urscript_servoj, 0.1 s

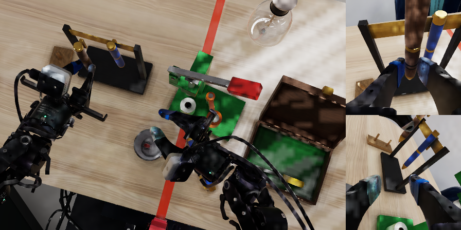R joints 11 22 -47 67 -29 5 39, 266 46 130, 39 91 -13, 73 -23 65, 34. L joints 12 -45 25 93 -40 13 -11, 329 202 154, 95 -14 -28, -16 -99 -4, 16. Camera 135 -21 818, 21 6 -98, 27 -96 0
servoj([0.1956, 0.3865, -0.8265, 1.1694, -0.5028, 0.0789, 0.6731]) # right
rq_move(162) # right
servoj([0.2010, -0.7784, 0.4381, 1.6206, -0.6925, 0.2268, -0.1915]) # left
rq_move(213) # left

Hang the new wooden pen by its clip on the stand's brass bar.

rq_move(160) # right
servoj([0.1500, -0.7398, 0.4313, 1.5846, -0.7172, 0.2210, -0.1571]) # left
rq_move(255) # left
